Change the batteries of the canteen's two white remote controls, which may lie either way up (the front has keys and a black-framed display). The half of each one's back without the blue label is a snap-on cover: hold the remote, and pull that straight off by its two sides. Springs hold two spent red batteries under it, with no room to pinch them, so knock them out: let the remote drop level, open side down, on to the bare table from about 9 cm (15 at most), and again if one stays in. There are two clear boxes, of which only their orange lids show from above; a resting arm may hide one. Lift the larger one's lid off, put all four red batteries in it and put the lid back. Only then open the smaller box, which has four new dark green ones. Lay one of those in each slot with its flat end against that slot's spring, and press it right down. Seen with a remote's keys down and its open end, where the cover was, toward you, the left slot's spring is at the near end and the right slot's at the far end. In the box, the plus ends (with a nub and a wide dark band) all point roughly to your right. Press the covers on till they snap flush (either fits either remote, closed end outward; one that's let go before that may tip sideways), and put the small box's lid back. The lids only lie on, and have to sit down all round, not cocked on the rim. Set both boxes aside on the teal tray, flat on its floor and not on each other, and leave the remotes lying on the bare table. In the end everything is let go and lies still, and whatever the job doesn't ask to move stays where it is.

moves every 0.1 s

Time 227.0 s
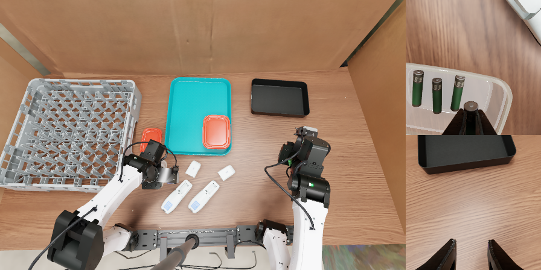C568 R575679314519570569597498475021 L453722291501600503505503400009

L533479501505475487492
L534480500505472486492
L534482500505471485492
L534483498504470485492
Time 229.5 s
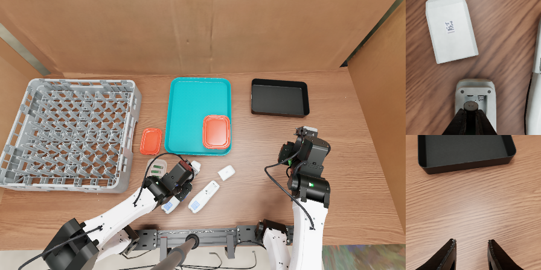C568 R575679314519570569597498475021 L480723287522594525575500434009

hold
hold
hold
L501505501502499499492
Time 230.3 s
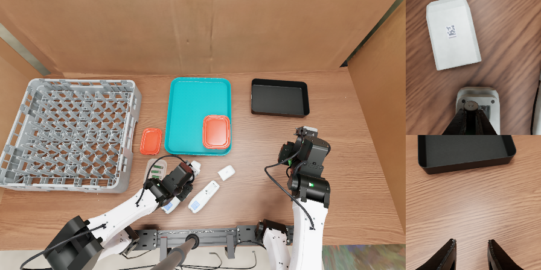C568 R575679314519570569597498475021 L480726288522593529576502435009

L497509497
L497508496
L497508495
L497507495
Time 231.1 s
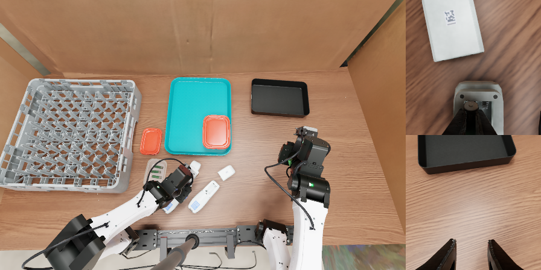C568 R575679314519570569597498475021 L479729287521593529576503435009

L500501499500500500514
L500500499500500500514
L500500499500500500511
hold
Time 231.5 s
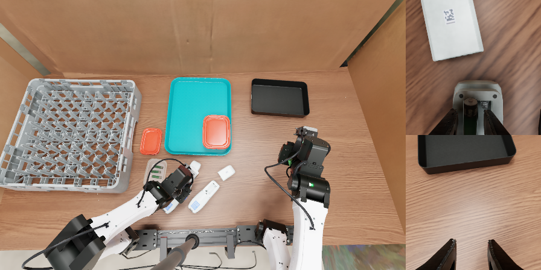C568 R575679314519570569597498475021 L479729287521593529576503435022

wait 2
L505491504502500498500
L510481509504500496500
L509477509504500496500
L509473509504500496500
L508474510499499500500
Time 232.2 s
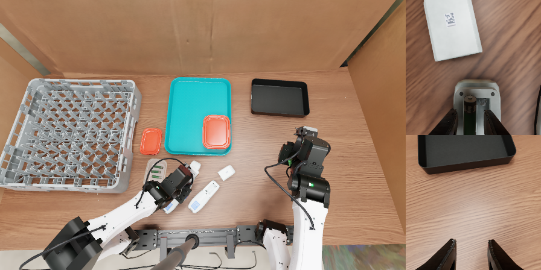C568 R575679314519570569597498475021 L479727287521594528576503435022

L507477510493499505500
L508480512490499508491
L508486511488499510491
L508491510488499509495
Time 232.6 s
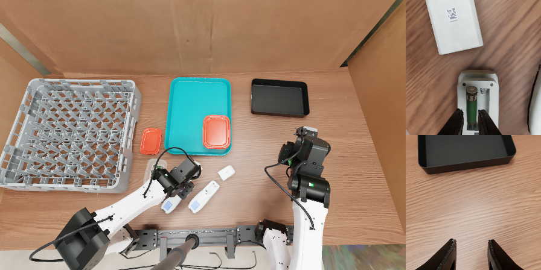C568 R575679314519570569597498475021 L479723287509598517575504435014

L508495510489498507500
L507499508493498503500
L506502507496498501500
L504502506497498500500
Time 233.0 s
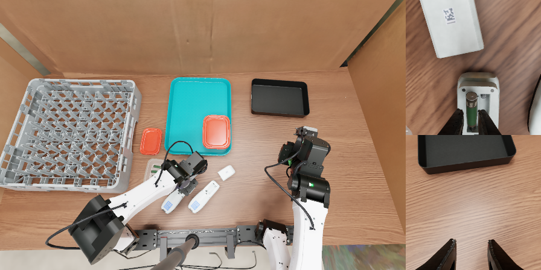C568 R575679314519570569597498475021 L480724288500600508575505434014

L505503506497499499500
L505503506497499499500
L504500506497499499500
L504497506
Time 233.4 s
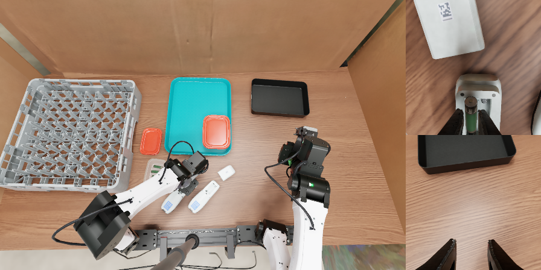C568 R575679314519570569597498475021 L480727288498600505575505434014

L505495507499498497500
L505495507499498497500
L504495506499498497500
L504495506499499497500
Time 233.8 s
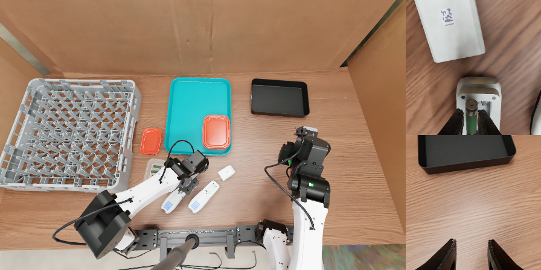C568 R575679314519570569597498475021 L480726289499600506576504435014

L503496504
L502498502
hold
hold
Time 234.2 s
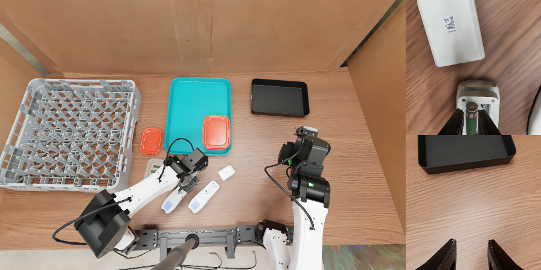C568 R575679314519570569597498475021 L481726290501600505576502436014

hold
hold
L499502498500500501494
L498504496499500502494
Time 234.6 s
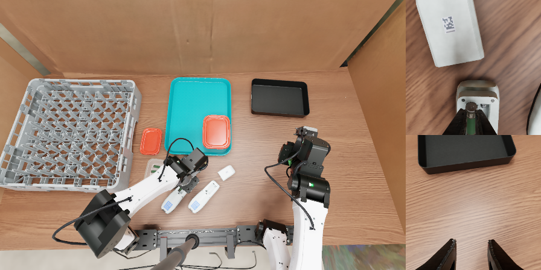C568 R575679314519570569597498475021 L481726290501600505576502435007

L498506494498500503500
L498508494
L499508496
L499505498
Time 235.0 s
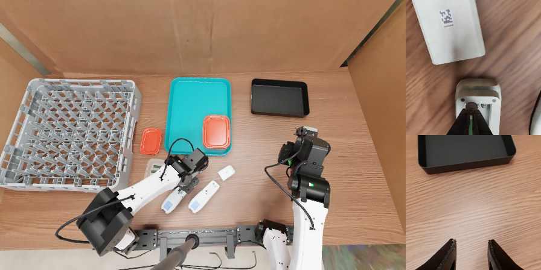C568 R575679314519570569597498475021 L480727289499600503576502435005

L498505497
L498504497
L498503497
L499503497
L499504497
L498503497
L498503497
L498503497
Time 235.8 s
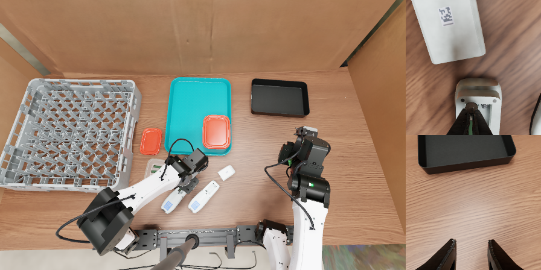C568 R575679314519570569597498475021 L480728289499600502576502435005

L499503497
L500501498
hold
hold
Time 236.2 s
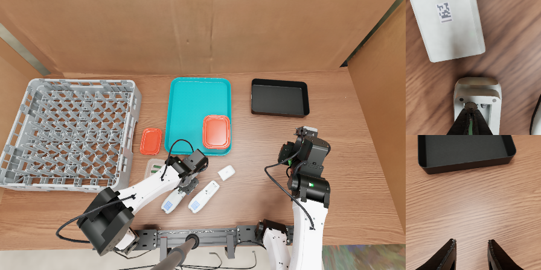C568 R575679314519570569597498475021 L480728288498600502577502436005

L496505497498500502500
L491509494496499503500
L489511490495499504500
L488513487494500505500
L486514485494500505500
L485515483493500506500
L484516482493500506500
L484517482493500506500
L491508488498500502495
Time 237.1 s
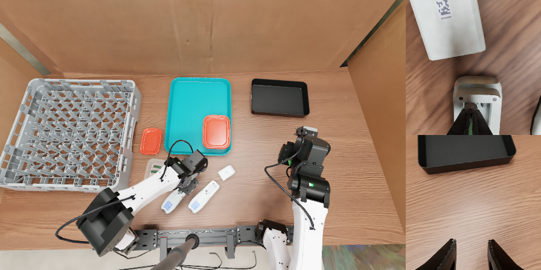C568 R575679314519570569597498475021 L480728288499600502577502436003

L498498494502500498495
L495501491
L494499492
L497498496501500499500
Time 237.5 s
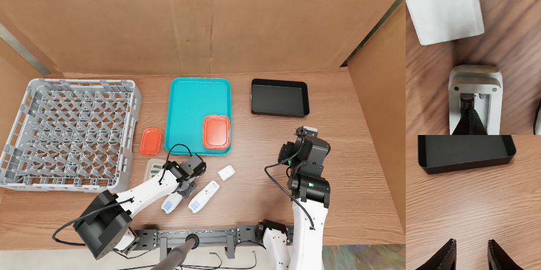C568 R575679314519570569597498475021 L478730285498600502577502436000

L497500497
L498502497500500500500
L496504496499500501500
L496504495
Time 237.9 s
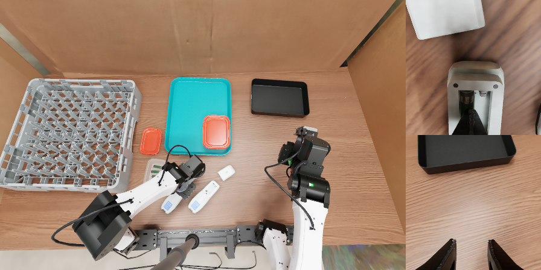C568 R575679314519570569597498475021 L477731284498600501577502436000

L495506494498500502500
L493508492497500503500
L493508492497500503500
L493508493497500503500
L493508492497500503500
L493508492497500503500
L493508492497500503500
L493508493497500503500
L493508492497500503500
L493508493497500503500
L502495501500500499500
L510482510504500495500
L510476510504500495500
L510471510504500495500
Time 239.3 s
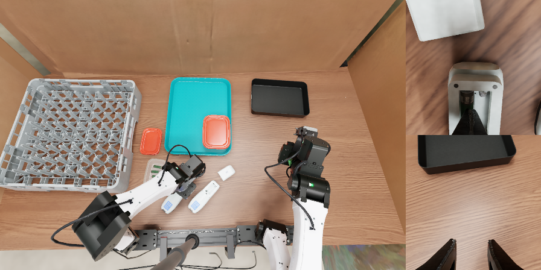C568 R575679314519570569597498475021 L477730284498600502577503436000

L510459513505500494520
L511450516506500492520
L511459516506500492513
L509471513505500493500
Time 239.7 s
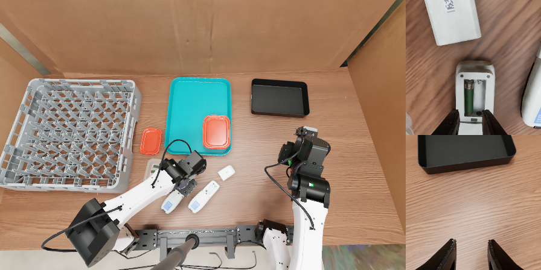C568 R575679314519570569597498475021 L479721287501600505577502436019

L505483508503500496500
L503485507502500496500
L504485507503501496500
L504485507503501496500
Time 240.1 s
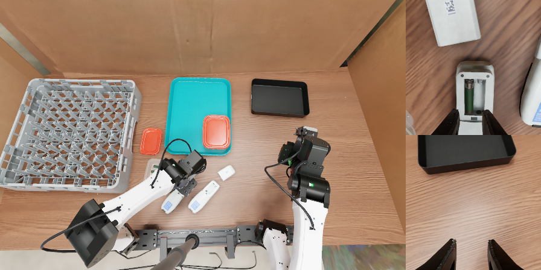C568 R575679314519570569597498475021 L479720287501600505577502436019

L504487507503500496500
L502491505
L500496502
hold
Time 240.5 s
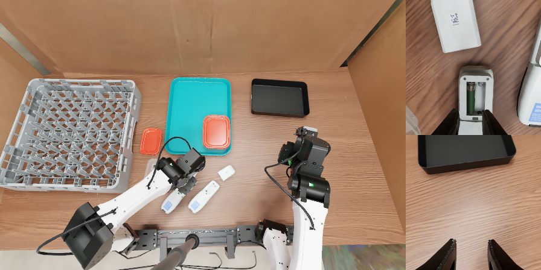C568 R575679314519570569597498475021 L480717288505600508577502436019

hold
hold
L496499503499492500500
L492499505499484500500
L490499508499476500500
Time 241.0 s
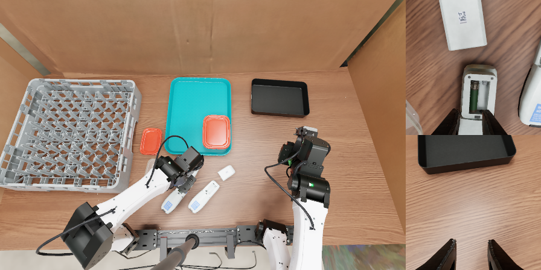C568 R575679314519570569597498475021 L479716289504600507581501441019

L489499508499473499500
L488498508499471499500
L488498508499470500500
L488498508499470500500
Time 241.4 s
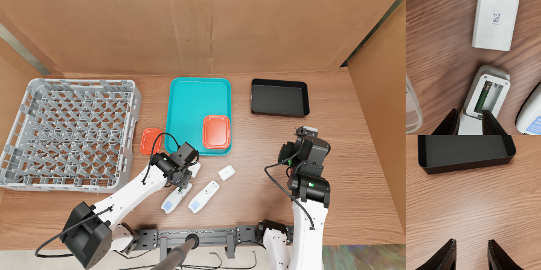C568 R575679314519570569597498475021 L475716292503600507594500465019

L489498509499470499500
L488499508499470500500
L488500508499470500500
L488500508499469500500
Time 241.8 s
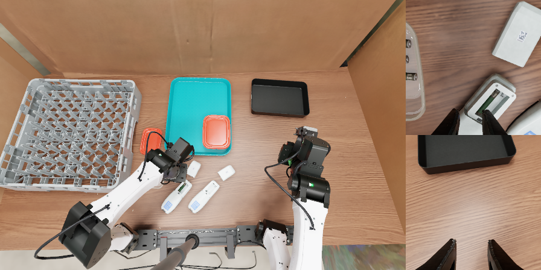C568 R575679314519570569597498475021 L471714294502600507600498493019

L487500508498469500500
L487500508498469500500
L488501508498470500500
L488503507498470500500
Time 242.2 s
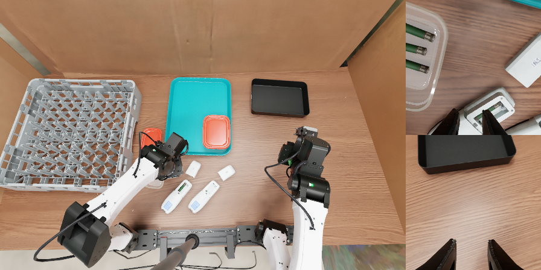C568 R575679314519570569597498475021 L467713297502600507597497522019

L488504507497470500500
L488504506497470500500
L488504507496470501500
L488505506496470501500
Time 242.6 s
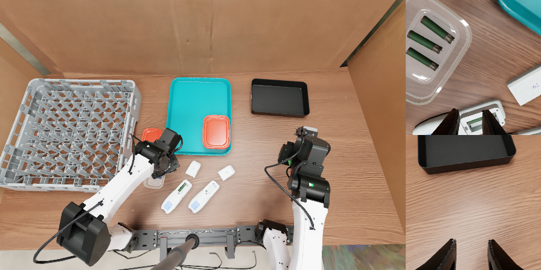C568 R575679314519570569597498475021 L463711300501600506587496549019

L488506507496470501500
L487508506496470501500
L487508506495470501500
L487508506495470501500
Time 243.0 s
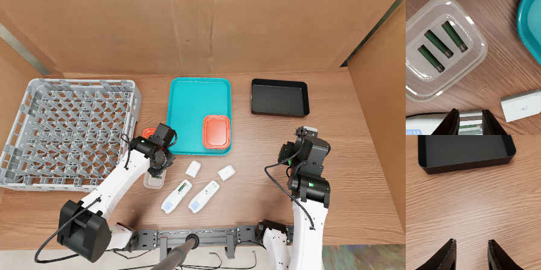C568 R575679314519570569597498475021 L459711302501600505572496569019

L488507506495469501500
L488507506495470501500
L488508506495470501500
L488510506496471501500
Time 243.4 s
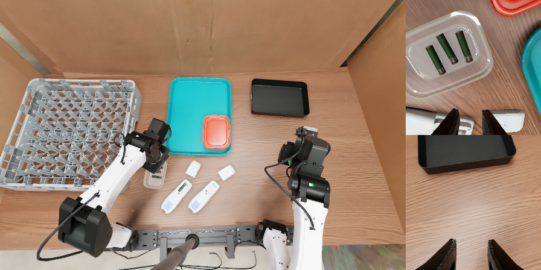C568 R575679314519570569597498475021 L455710304501600504550496587019

L489511505495472501500
L491516504495476501500
L493521502496480501500
L495520500496486501500
